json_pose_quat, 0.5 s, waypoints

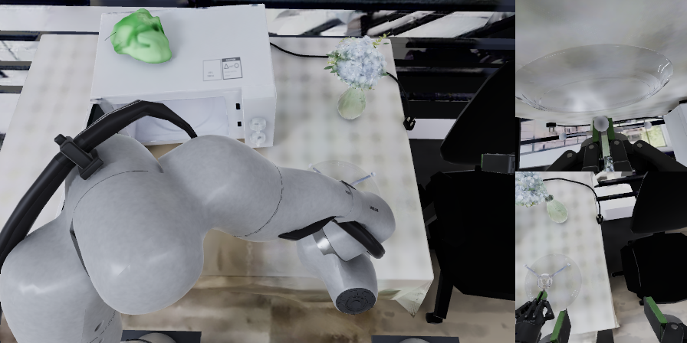R 351 -364 398, 50 0 -86, 0 -100 1, 87. L 375 -139 71, 74 -11 -67, 15 99 0, 10. Camera 62 65 958, 42 1 -91, 2 -100 0
{"right": {"position": [0.351, -0.364, 0.398], "rotation": [0.002, 0.966, 0.001, 0.260], "gripper": 0.087}, "left": {"position": [0.375, -0.139, 0.071], "rotation": [0.406, 0.069, 0.911, -0.028], "gripper": 0.010}}

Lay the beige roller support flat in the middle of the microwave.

{"right": {"gripper": 0.088}, "left": {"position": [0.387, 0.054, 0.079], "rotation": [0.406, 0.058, 0.911, -0.028], "gripper": 0.000}}
